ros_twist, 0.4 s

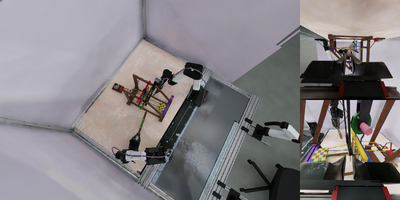R 315 -49 145, 9 100 3, 100 -9 -1, 21. L 230 306 114, 18 -69 -70, 97 25 1, 16. Camera 128 300 1298, 15 -24 -96, -84 -54 1

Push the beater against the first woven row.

right_twist: {linear: {x: -0.001, y: -0.001, z: -0.005}, angular: {x: 0.00, y: 0.00, z: 0.00}}
right_gripper: {position: 0.021}
left_twist: {linear: {x: 0.001, y: 0.000, z: 0.000}, angular: {x: 0.00, y: 0.00, z: 0.00}}
left_gripper: {position: 0.000}
